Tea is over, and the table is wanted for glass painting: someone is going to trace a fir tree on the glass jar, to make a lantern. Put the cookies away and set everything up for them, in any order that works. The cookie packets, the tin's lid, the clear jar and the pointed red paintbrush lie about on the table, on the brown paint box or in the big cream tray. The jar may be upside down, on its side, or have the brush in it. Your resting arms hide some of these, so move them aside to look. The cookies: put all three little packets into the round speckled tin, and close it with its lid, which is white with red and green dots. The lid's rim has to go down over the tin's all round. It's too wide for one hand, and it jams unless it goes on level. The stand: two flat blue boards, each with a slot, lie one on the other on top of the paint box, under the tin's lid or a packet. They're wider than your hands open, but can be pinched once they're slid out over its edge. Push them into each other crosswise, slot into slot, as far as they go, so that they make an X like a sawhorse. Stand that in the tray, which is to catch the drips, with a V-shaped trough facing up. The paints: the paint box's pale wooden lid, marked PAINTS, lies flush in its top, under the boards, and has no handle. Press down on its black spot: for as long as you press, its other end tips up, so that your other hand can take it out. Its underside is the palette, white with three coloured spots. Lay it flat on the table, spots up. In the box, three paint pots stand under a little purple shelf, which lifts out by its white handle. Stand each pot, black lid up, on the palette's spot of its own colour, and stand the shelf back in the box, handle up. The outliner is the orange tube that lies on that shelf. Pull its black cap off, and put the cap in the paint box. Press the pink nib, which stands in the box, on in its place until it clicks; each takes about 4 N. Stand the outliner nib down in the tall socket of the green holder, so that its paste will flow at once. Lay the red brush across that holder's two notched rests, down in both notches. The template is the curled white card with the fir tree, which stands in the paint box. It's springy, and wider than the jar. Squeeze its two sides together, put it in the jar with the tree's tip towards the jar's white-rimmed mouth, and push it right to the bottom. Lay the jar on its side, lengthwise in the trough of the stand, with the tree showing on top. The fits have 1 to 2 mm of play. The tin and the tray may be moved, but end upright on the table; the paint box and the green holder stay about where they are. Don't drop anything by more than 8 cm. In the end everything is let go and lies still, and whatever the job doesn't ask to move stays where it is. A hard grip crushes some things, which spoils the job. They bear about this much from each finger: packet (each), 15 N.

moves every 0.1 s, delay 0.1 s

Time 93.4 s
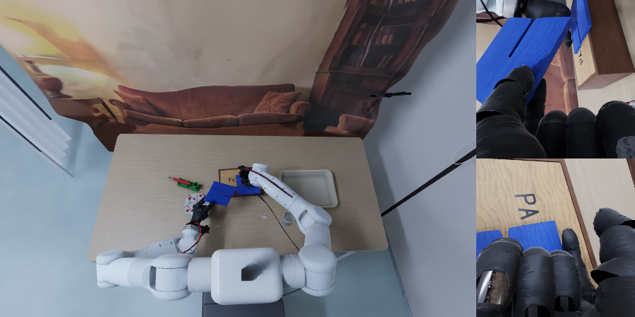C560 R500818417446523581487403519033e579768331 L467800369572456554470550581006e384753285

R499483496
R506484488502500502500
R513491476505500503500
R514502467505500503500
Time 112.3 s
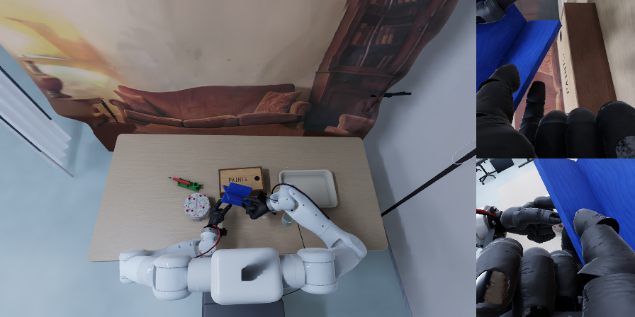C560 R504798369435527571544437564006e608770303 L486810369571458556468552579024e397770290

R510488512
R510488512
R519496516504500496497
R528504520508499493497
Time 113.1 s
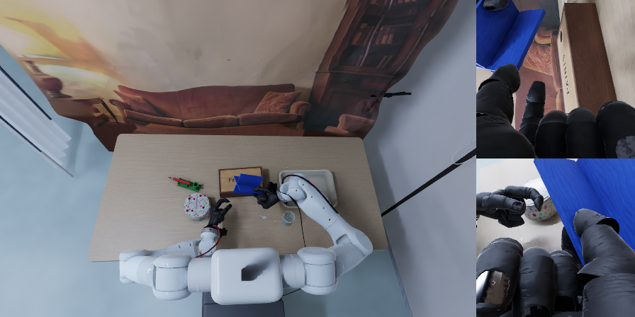C560 R520797382436526572531423556006e612764306 L486809368571458556468552579024e397770290

R521508511503499494497
R521508508501499494497
R528510510501496491497
R536513514502496489497
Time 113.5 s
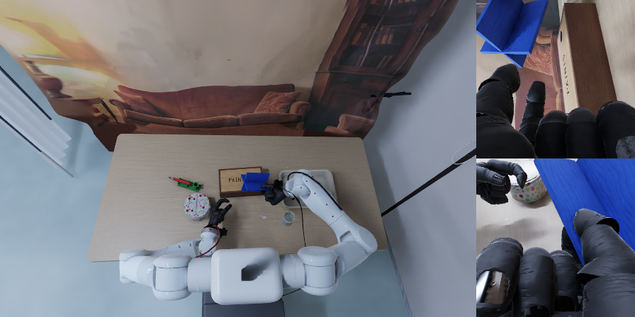C560 R530801386436530570520418554006e615759308 L486809368571458556468552579024e397770290

R522507509501499494497e507487504
R523507505500500494497e509484503
R531508505500499492497
R538509508500499490497
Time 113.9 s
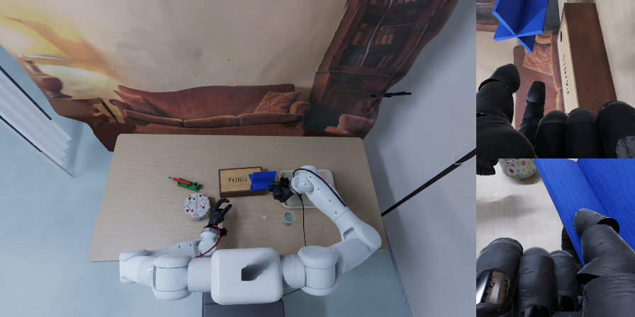C560 R541804389437535569510416552006e617754309 L486809368571458556468552579024e397770290

R524506505500500494497
R524504503500503494497e508485499
R531504502500504493497e511481497
R538503504500504491497
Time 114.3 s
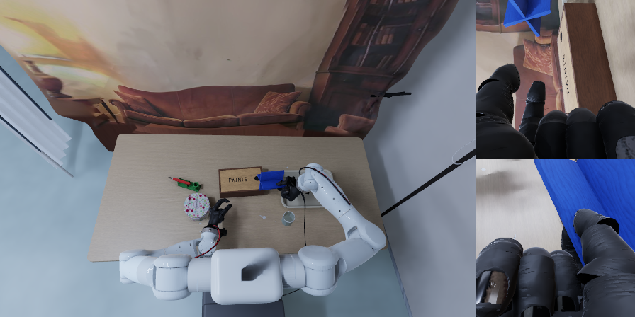C560 R552806391443541571503415552006e620750309 L486809368571458556468552579024e397770290

R523502503500503495497
R525502502500505496497
R532503501500508495497
R539504501501510494497
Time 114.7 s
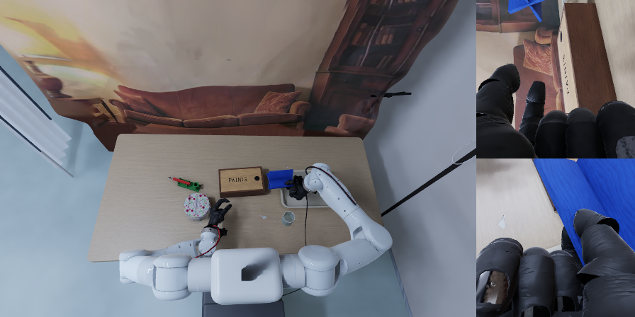C560 R563807393452545575500414551006e623746306 L486809368571458556468552579024e397770290

R523503500501506497497e507487493
R522507499500507498497e506488494
R530510500499510498497
R534511500499511498497
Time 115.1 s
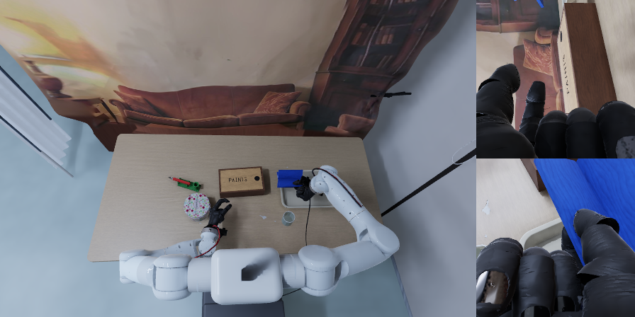C560 R574808393463546581503414550006e625742303 L486809368571458556468552579024e397770290

R523509499499507499497
R516512499498505500497
R515515499498504501497
R514516499498504501497
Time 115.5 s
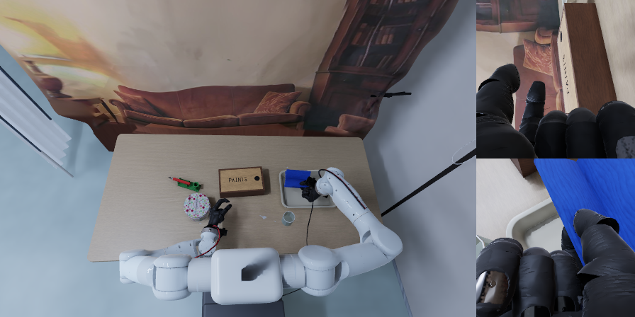C560 R581812394470547583508414551006e626741301 L486809368571458556468552579024e397770290

R511513498498503501497
R509510499498503501497
R508509499
R507508499499502501497
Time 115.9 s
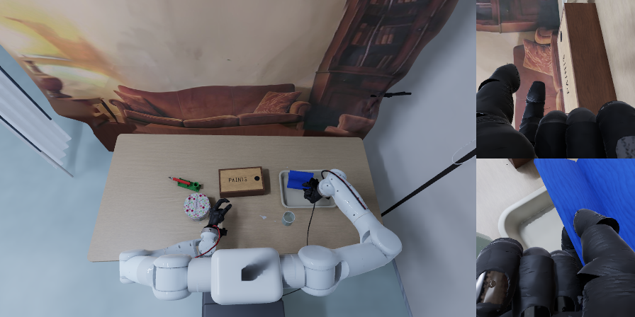C560 R585816394472548583510415552006e626741301 L486809368571458556468552579024e397770290

R507508498
R507508498498502501497
R507508498
R504506499
